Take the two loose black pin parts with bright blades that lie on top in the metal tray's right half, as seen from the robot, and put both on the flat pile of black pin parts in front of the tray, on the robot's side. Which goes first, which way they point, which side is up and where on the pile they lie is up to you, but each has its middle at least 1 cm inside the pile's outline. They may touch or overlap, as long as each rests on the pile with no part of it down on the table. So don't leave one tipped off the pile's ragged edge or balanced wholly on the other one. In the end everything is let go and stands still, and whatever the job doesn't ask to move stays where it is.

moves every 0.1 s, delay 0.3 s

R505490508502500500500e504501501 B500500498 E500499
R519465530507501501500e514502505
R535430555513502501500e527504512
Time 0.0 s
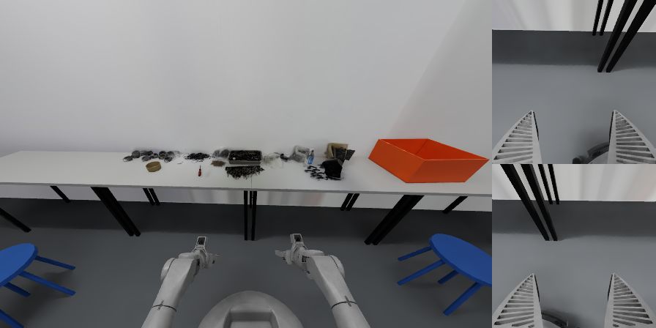C533 R561713351497586551600503501119e555608232 L449715347499587549600502500119e440608231 E500533

R541396572518500500500e537504517
R536372573520497499500e543501521
R523362562521493498500e545498522
R509370545520491497500e541496519
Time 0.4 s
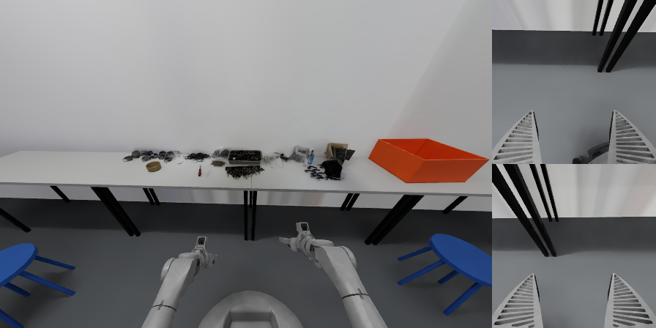C533 R569694366496579562600505500119e562609234 L449716347499587549600502500119e440608231 E500533

R498395527515491497500e533494515
R496434513509494497500e521496511
R498472505504498498500e509498504
R500494501
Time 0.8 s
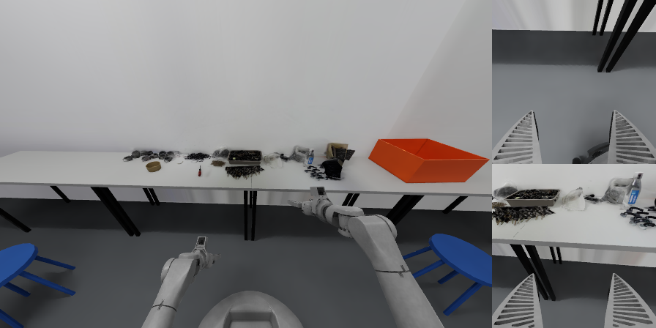C533 R575642388490559580599503511119e577608242 L449716347499587549600502500119e440608231 E500533

hold
hold
hold
L499496503502500499500e498499498
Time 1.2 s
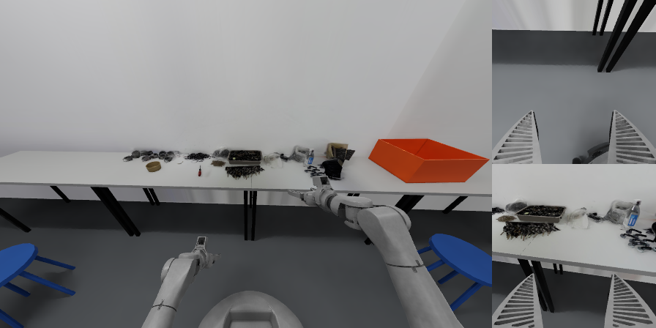C533 R575631390488554583599500514119e582608244 L449716347499587549600502500119e440608230 E500533

L495488511505501496500e492498493
L489473521511502492500e485495486
L484456529516504491500e479492480
L481438531520507491500e474489476
L482419530523510491500e470485474
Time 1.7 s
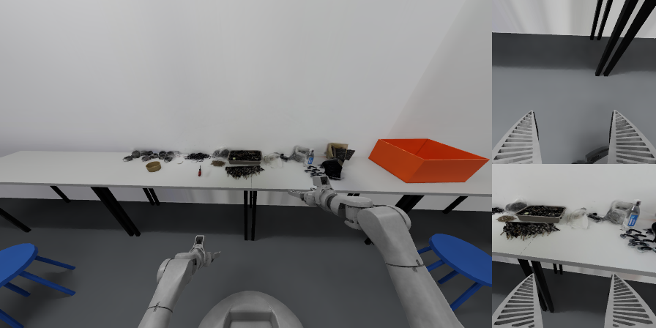C533 R575630390489554583599500514119e582607244 L448712350503584554600497499119e437607229 E500533

L486404524525514493500e469482473
L494397513525518496500e470480474
L504397501523521499500e471479477
L512405490521522502500e474479480
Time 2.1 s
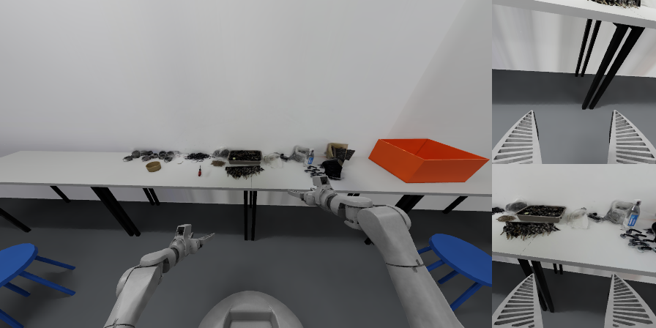C533 R575630390488554583599500514119e582607244 L441678365524559577597484482119e426601219 E500533

L517420483518520503500e479480483
L517441481513516503500e484484487
L512466486507510503500e490490492
L506487493502504501500e496496496
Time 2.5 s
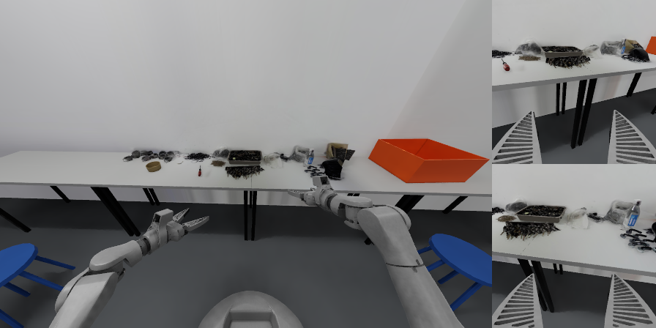C533 R575630390488554583599500514119e582607244 L443642364545537581588493454119e417595211 E500533

L502496497
hold
hold
hold
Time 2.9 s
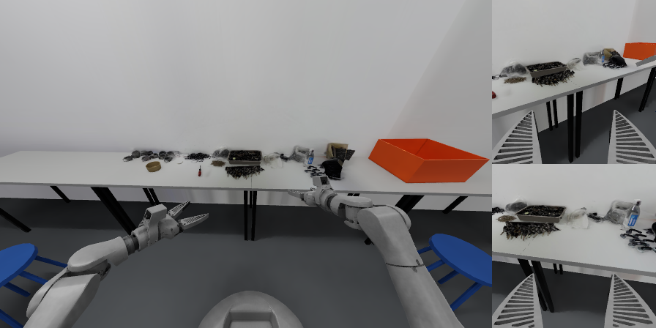C533 R575630390488554583599500514119e582607244 L447630360554531578583500444119e413591209 E500533

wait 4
B505502500
B509504500
B514506500
B517508500
B519509500
B519510499
B519510499
B519510500
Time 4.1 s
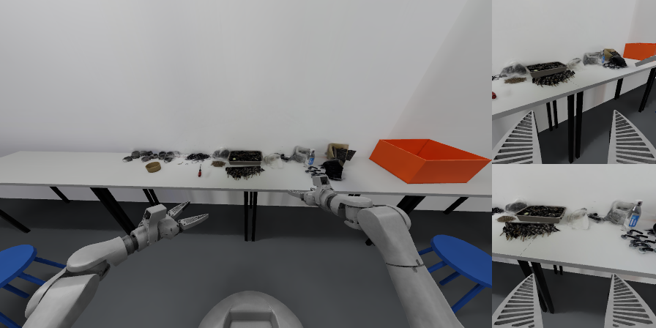C533 R571633390488554583599500514119e578610243 L443632358554531578583499444119e410593207 E500533

B520510500
B520510500
B520510500
B520510500
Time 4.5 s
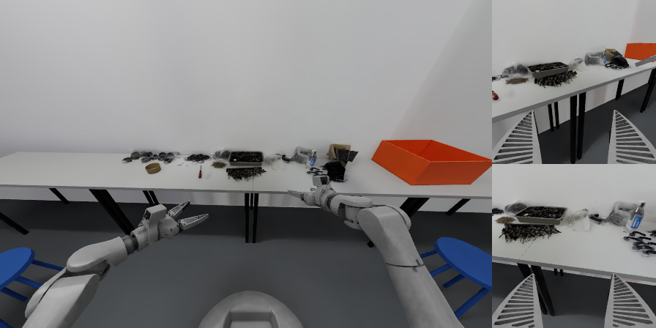C532 R572632390489554583599500514119e579609243 L444632359554531578582499443119e410593208 E500533

B520510500
B520510500
B520510500
B519510500
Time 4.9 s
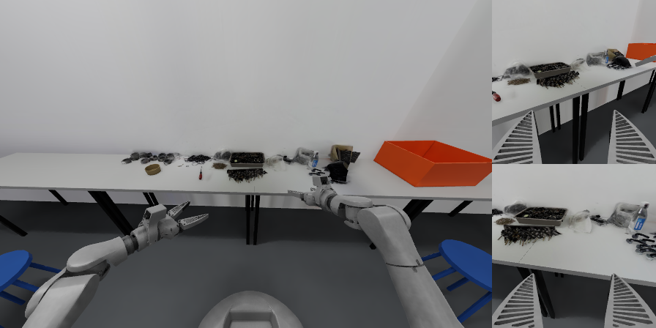C532 R570634387489554583599500514119e577611241 L442633357554531578582499443119e408594206 E500533

B519510500
B519510500
B520510500
B520510500
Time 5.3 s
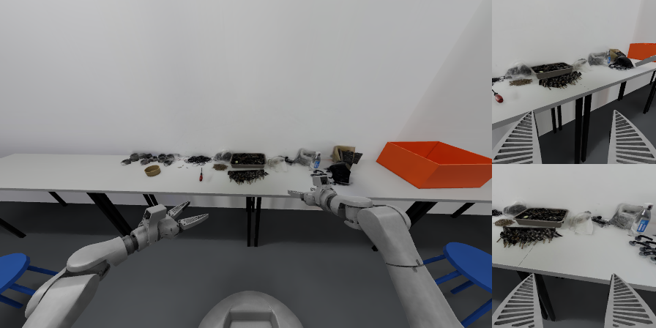C532 R575632393488554583599500514119e582609247 L447631362554531578582499443119e413592211 E500533

B520510500
B520510500
B520510500
B520509500
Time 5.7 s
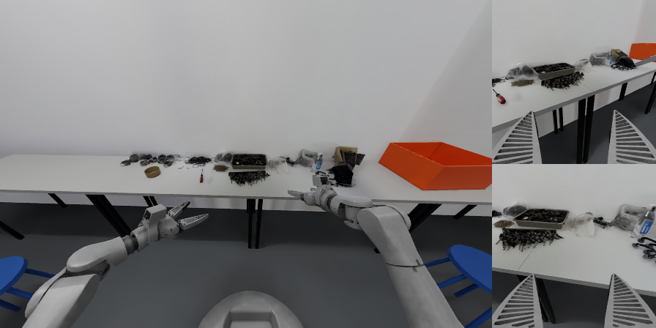C533 R571629391488554583599500514119e579606244 L444628359554531578583499444119e410589208 E500533

B519509500
B519509500
B519510500
B519510500
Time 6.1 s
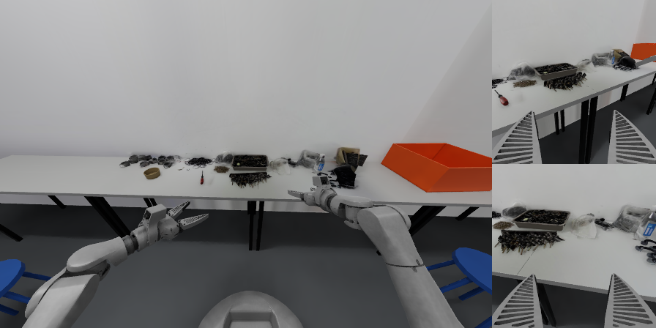C532 R572632387488554583599500515119e580609241 L445632355553531579583499444119e412593203 E500533

B520510500
B520510500
B520510500
B520510500
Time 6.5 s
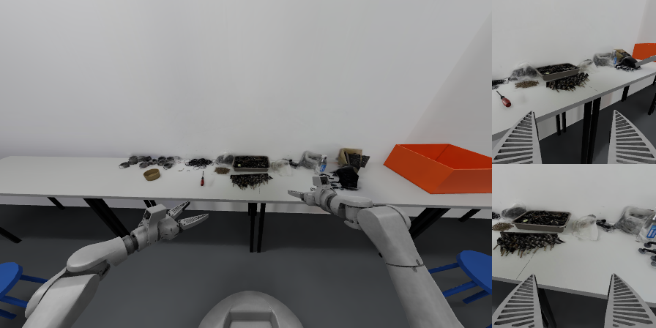C533 R575630389488554583599500514119e582607243 L447630358554531578582499443119e413591207 E500533

B520510500
B520510500
B520510500
B520510500
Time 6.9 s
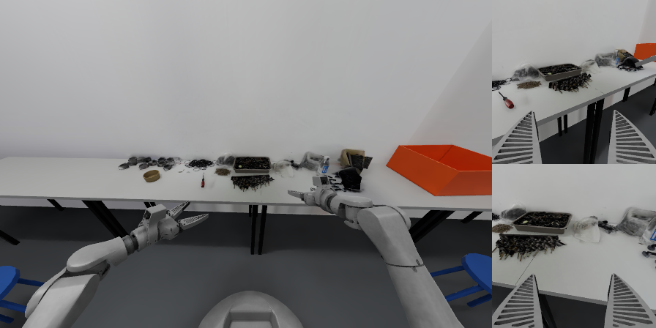C532 R575630386489554583599500513119e581607240 L447629356555531578582499443119e412590205 E500533

B519510500
B519510500
B519510500
B519510500
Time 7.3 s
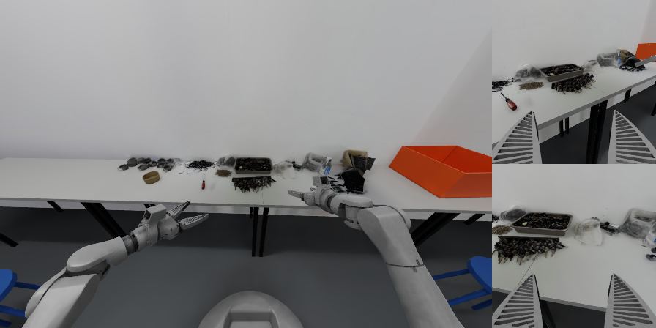C532 R571631392489554583599500513119e577608245 L443630362555531578582499443119e408591211 E500533

B520510500
B520510500
B520510500
B520509500
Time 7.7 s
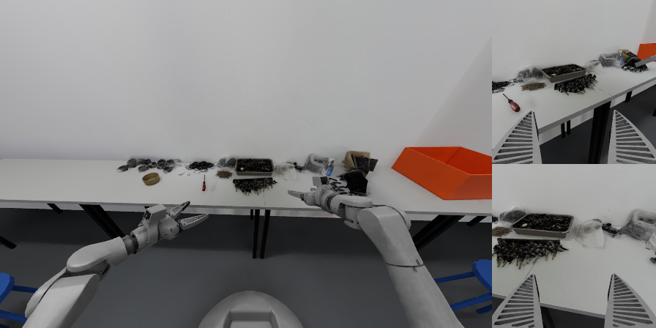C532 R572631391488554583599500514119e579608245 L444631359554531578583499444119e410592208 E500533

B520509500
B520509500
B520510500
B520510500
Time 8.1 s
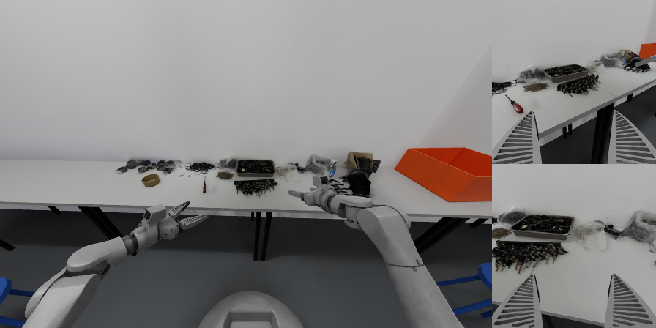C532 R573634394489554583599500514119e579611248 L445633363554531578582499443119e410594212 E500533

B519510500
B519510500
B519510500
B520510500
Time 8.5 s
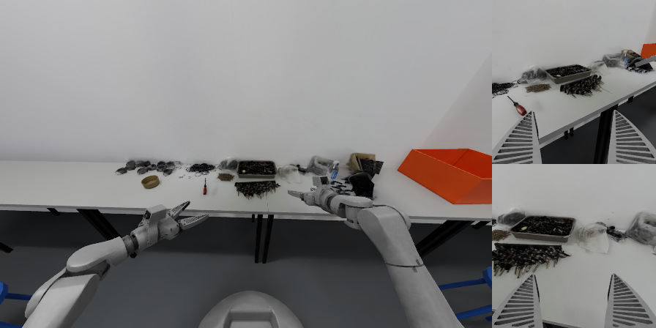C532 R572631390488554583599500514119e579608244 L444631359554531578582499443119e410592208 E500533

B520510500
B520510500
B520510500
B520510500
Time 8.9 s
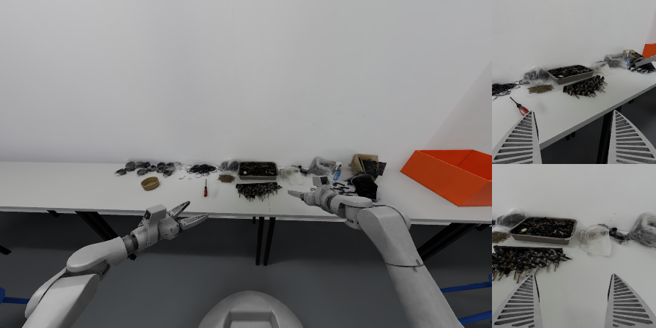C532 R573631390488554583599500514119e581608244 L445631359554531578583499444119e412592208 E500533

B519510500
B519510500
B519510500
B520510500
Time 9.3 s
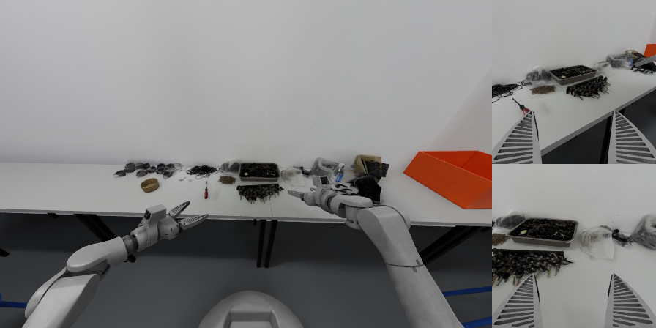C533 R572632390488554583599500514119e579609244 L444632359554531578583499444119e410593208 E500533

B520510500
B520510500
B520510500
B520509500
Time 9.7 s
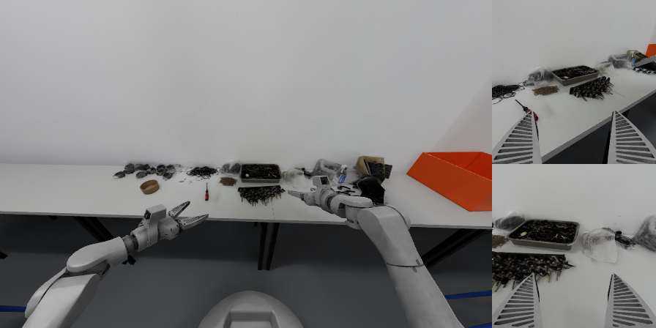C532 R573631390488554583599500514119e581608243 L445630358554531578583499444119e412591207 E500533

B520509500
B520509500
B519510500
B519510500
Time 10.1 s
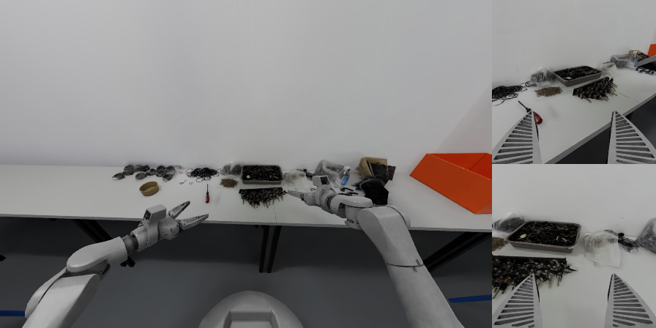C532 R572629392489554583599500513119e578606246 L444628362554531578582499443119e409589211 E500533

B519510500
B520510500
B520510500
B520510500
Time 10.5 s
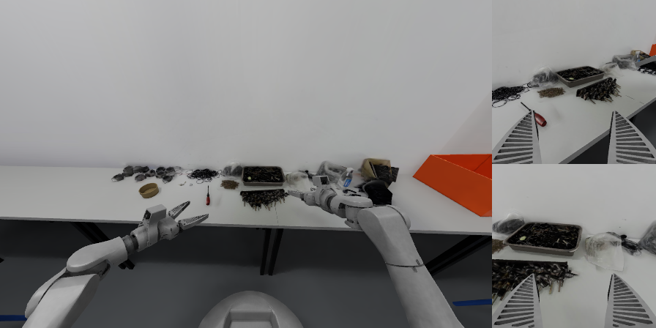C533 R572628389488554583599500514119e580605243 L444627357554531578583499444119e411588206 E500533

B520510500
B520510500
B519510500
B519510500
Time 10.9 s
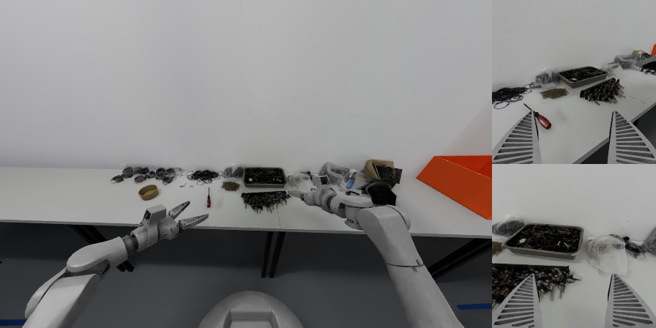C533 R571633390489554583599500514119e578610243 L443632359554531578582499443119e409593208 E500533

B519510500
B520510500
B520510500
B520510500
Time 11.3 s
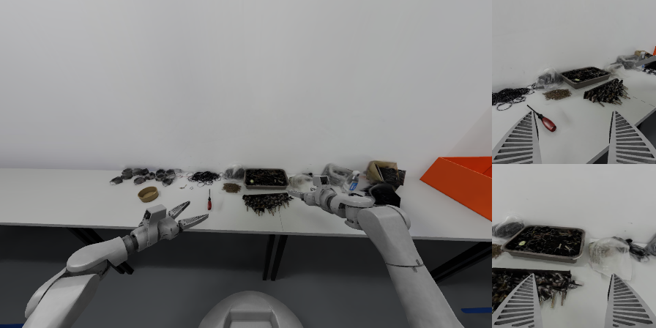C532 R572633390488554583599500515119e580610244 L444632358553531579583499444119e411593207 E500533

B520510500
B520510500
B520509500
B520509500
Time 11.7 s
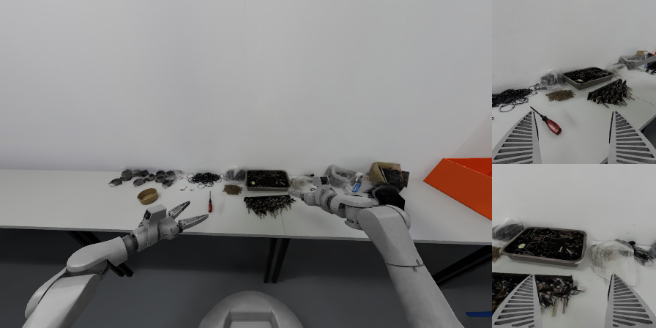C533 R574629390489554583599500513119e580605243 L445628360555531578582499443119e410589209 E500533

B519509500
B519510500
B515508500
B511506500
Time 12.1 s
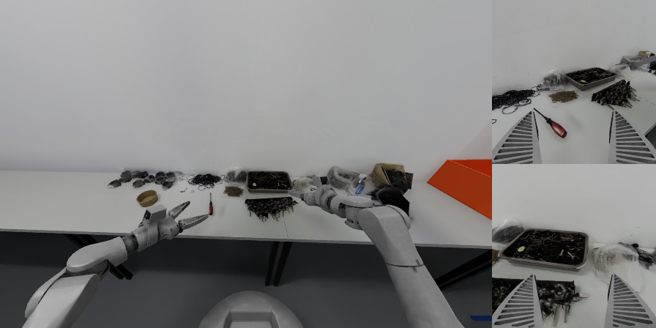C532 R576634392489554583599500514119e582611246 L448633362554531578582499443119e413594211 E500533

B507504500
hold
hold
hold
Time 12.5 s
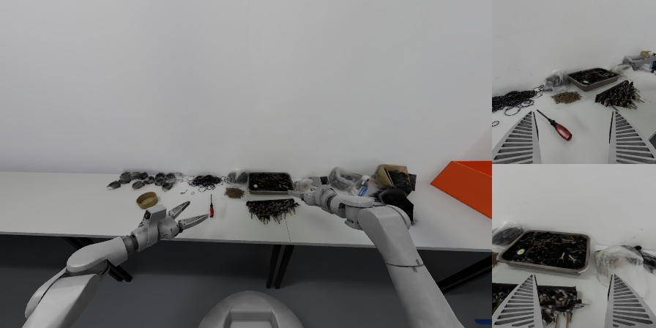C531 R572631386489554583599500513119e577608240 L444630357555531578582499442119e408591206 E500533

hold
R500500500500500500460
R500500500500500500460
R500499500500500500460
R500499500500500500460
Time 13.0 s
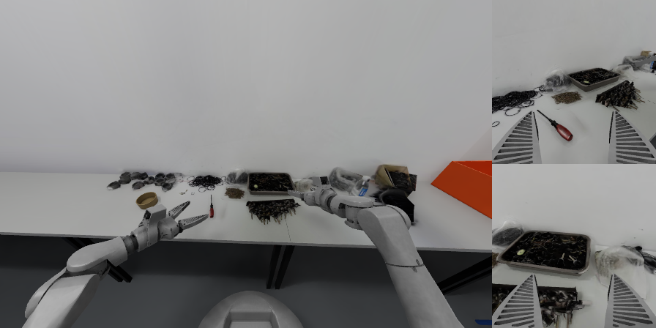C531 R572631386489554583599500513109e577608240 L444630357555531578582499442119e408591206 E500533

R500500500500500500464
R500500500500500500488
hold
hold
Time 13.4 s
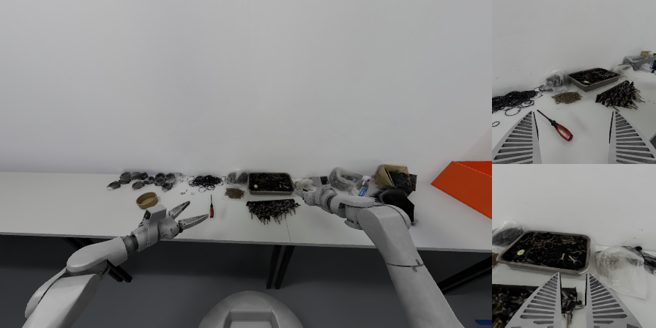C531 R572630386489554583599500513035e577607240 L444630357555531578582499442119e408591206 E500533

R498499501e502499501
R493498505500499501500e503499506
R488496511500499502500e505498512
R484493517500499502500e507496519
R482490520500499502500e509495524
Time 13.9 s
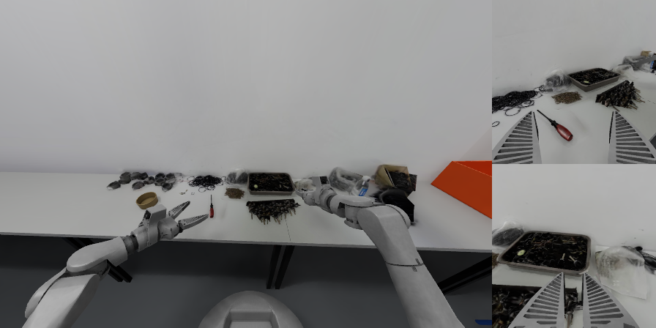C531 R571630387489554583599500513029e578607241 L444630357555531578582499442119e408591206 E500533

R481489522500499502500e511493527
R483489522499500501500e513490530
R487489522498501500500e514488533
R492489521497501500500e514486534
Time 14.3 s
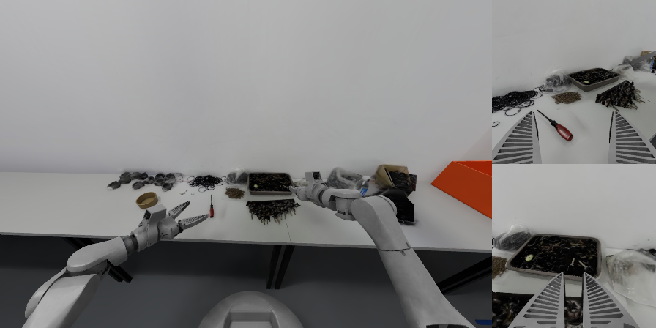C531 R563629392485555582599504515029e581606248 L444630357555531578582499442119e408591206 E500533

R498490518496502499500e515484533
R504492515495503498500e515482531
R510492513495504497500e514481529
R515492511495505497500e514481526
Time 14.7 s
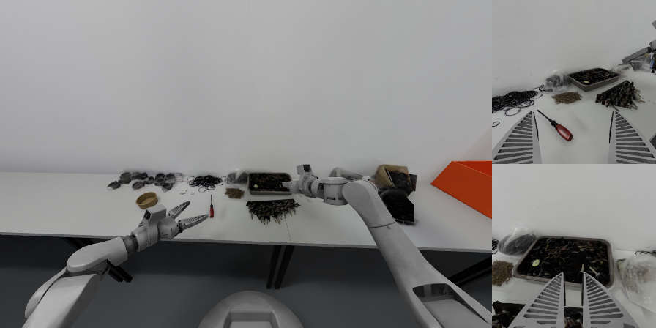C531 R556628399484560578599506515029e586601261 L444630357555531578582499442119e408591206 E500533

R517493509495505497500e513481523
R520493507496505497500e511483519
R519493505497505497500e509486515
R514494503497504498500e507489511
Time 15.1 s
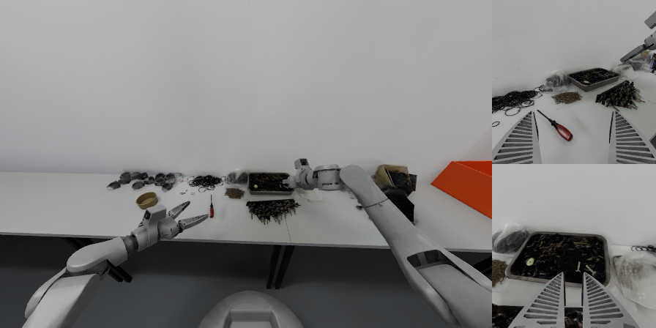C531 R558628401490568572599504510029e591594271 L444630357555531578582499442119e408591206 E500533

R509495503e504492508
R505496503e502497503
R501499501
hold
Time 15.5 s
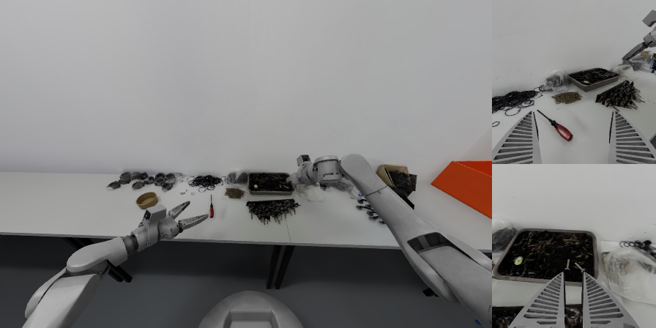C531 R564627402496572569600501504029e595589277 L444630357555531578582499442119e408591206 E500533

hold
hold
R501501503e497499503
R504505511499502500500e491499509
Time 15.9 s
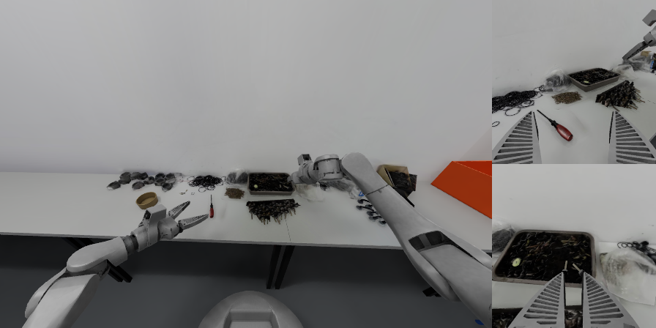C531 R565626403497572569600501504029e595589277 L444630357555531578582499442119e408591206 E500533

R506510520497504501500e483497518
R503517526496505502500e475496524
R498522528495505502500e469493528
R491526525493503501500e465489531
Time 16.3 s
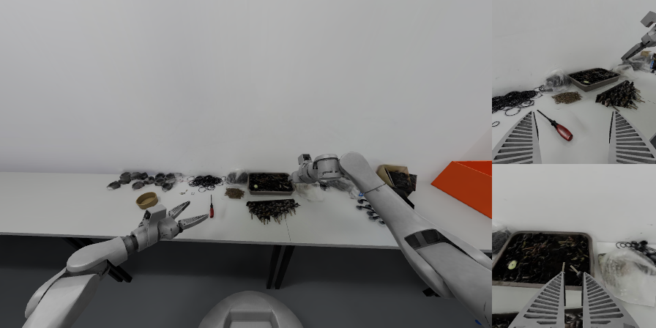C531 R567628406498573568600502501029e593588279 L444630357555531578582499442119e408591206 E500533

R485527521492502501500e462485532
R478526515491501500500e462482530
R473524509491499499500e464481527
R475517505492498499500e468481522
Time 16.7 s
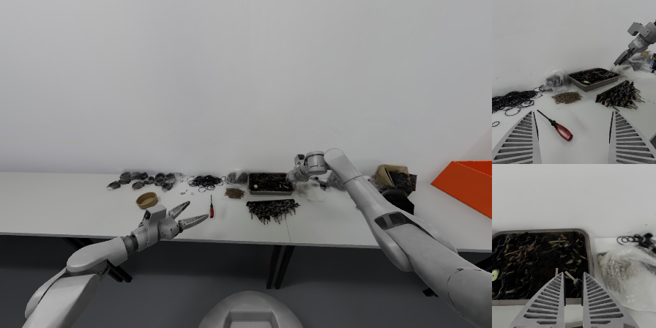C531 R568639416502579562600503494029e581585290 L444630357555531578582499442119e408591206 E500533

R478513501494498499500e475484516
R483507499496498500500e485490509
R491502499e493495504
R498500499
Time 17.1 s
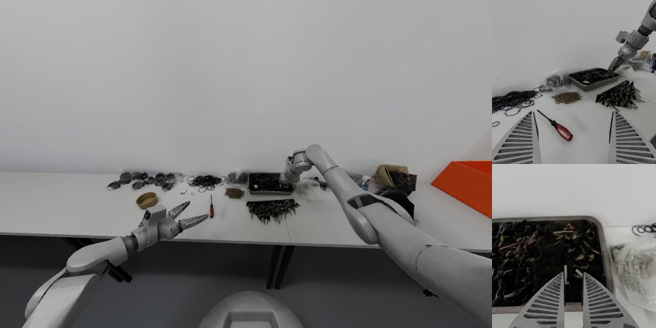C531 R561648420503585552600500493029e569579300 L444630357555531578582499442119e408591206 E500533

hold
hold
hold
R499502498
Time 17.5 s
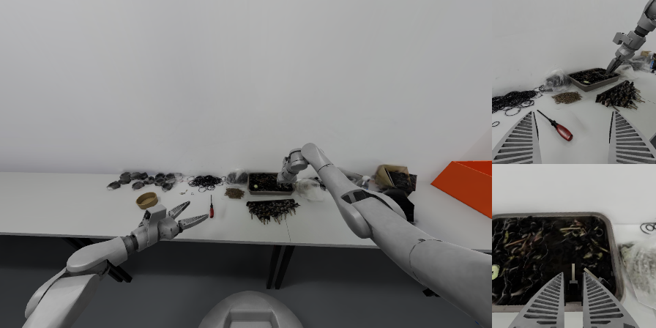C531 R558650420503586550600500494029e566577302 L444630357555531578582499442119e408591206 E500533

R499504498
R499506498
R500506498
R500506499
R501506499
R501505499e508501498
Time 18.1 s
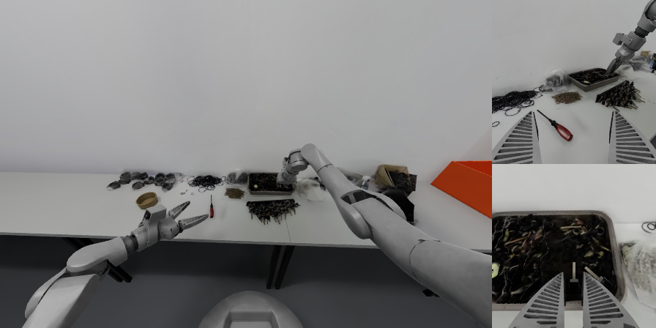C531 R557651419502587550600500495029e566577301 L444630357555531578582499442119e408591206 E500533

R502505499e509500499
R508501503
R504501502
R500501501
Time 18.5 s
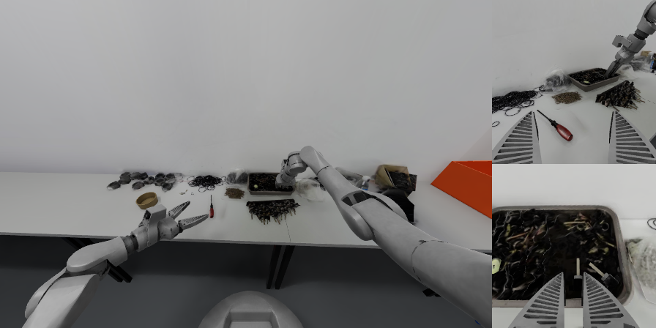C531 R556653418502587549600501496029e567578301 L444630357555531578582499442119e408591206 E500533

R500502501
R501503501
R501503501
R502503501
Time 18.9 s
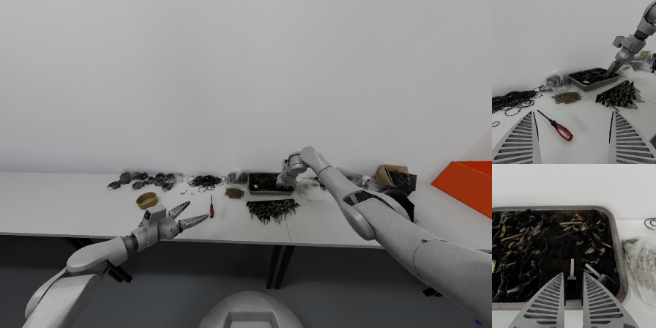C531 R557654419502587550600500495029e568578301 L444630357555531578582499442119e408591206 E500533

R501502501e507499500
R501502501e508499500
R507499503
R504499502
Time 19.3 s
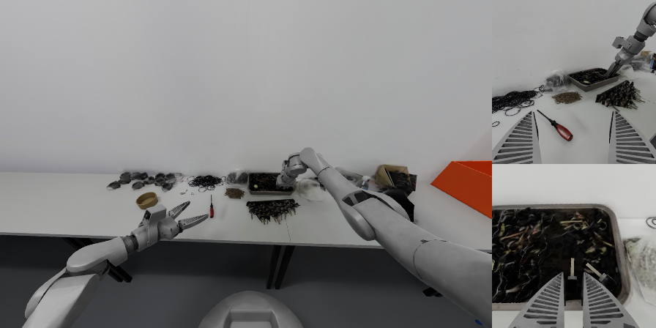C531 R556655418502587549600501495029e568578301 L444630357555531578582499442119e408591206 E500533

hold
hold
hold
R500499501500501500495
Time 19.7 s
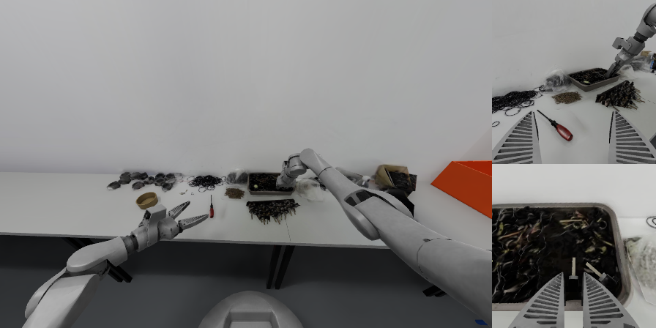C531 R557656419502587550600500495029e570578300 L444630357555531578582499442119e408591206 E500533

R501499501500501500495
R499499501501500500492
R499500500500500500492
R501502498500500500492
R500501499500500500492
R500501499500500500493
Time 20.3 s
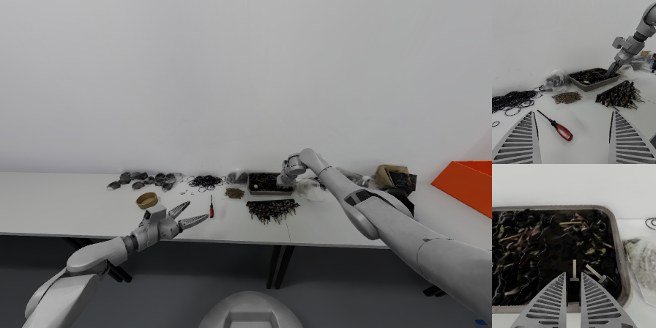C531 R557655419503586550600500494019e570578300 L444630357555531578582499442119e408591206 E500533

R501501499500500500495
R501501499500500500506
R500496499
R500490499
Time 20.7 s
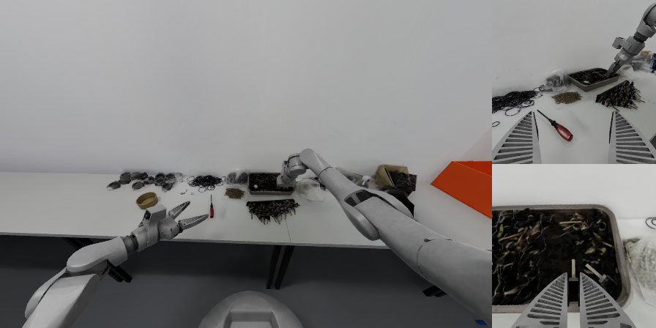C531 R557655419503586550600500494016e570578300 L444630357555531578582499442119e408591206 E500533

R500486500
R500485500
R500482501
R499485501
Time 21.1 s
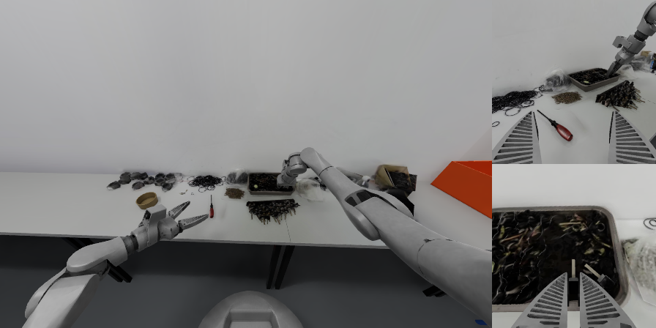C531 R558654419503587550600500494016e570578300 L444630357555531578582499442119e408591206 E500533

R499491502
R499495502
R498497501
R498497501
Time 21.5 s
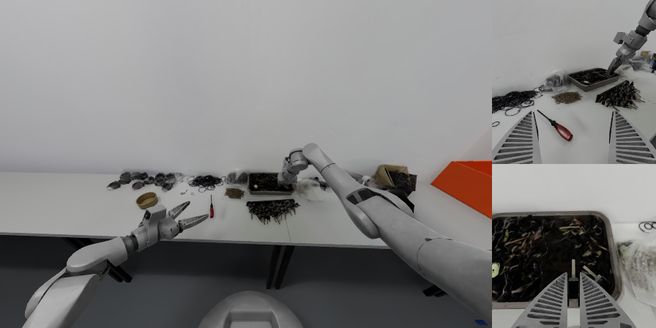C531 R558649419503587550600500494016e570577301 L444630357555531578582499442119e408591206 E500533

R498497501
R498498501
hold
hold
hold
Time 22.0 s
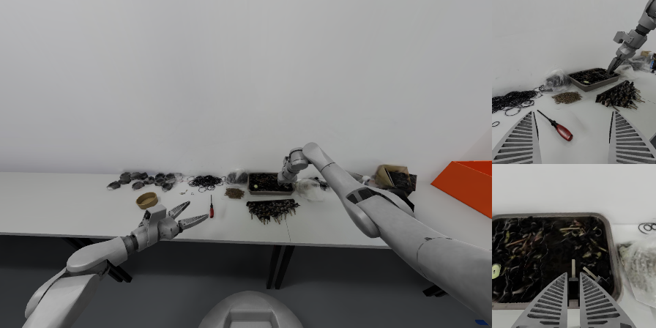C531 R558648419503586550600500494016e570576301 L444630357555531578582499442119e408591206 E500533

R498498499500499499500e502500499
R493495497502495499500e509505495
R486491493504491498500e519510488
R476498479504487498500e528515481
R469504465503484498500e533516476
